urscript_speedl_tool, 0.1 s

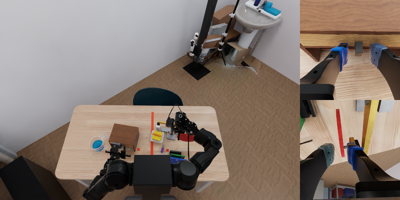R 184 1048 495, 22 97 10, 20 -14 97, 21. L -206 1191 443, 16 51 85, 98 0 -19, 33. Camera 1279, -1 82 57, 100 1 0

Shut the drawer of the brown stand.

speedl(in_tool([0.000, 0.000, 0.000, 0.00, 0.00, 0.00]), a=5) # right
rq_move(197) # right
speedl(in_tool([-0.031, -0.001, -0.059, 0.01, -0.03, -0.01]), a=5) # left
rq_move(168) # left
